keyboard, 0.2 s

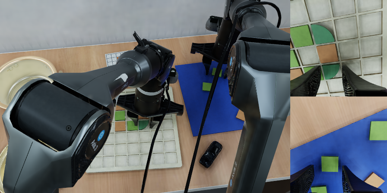R 197 634 463, -1 100 -2, 96 1 -28, 44. L -2 633 310, -8 99 -8, 99 7 -11, 33. Camera 655, 0 86 52, 100 0 0

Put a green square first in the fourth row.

R> d1 f2 w1 L> x1
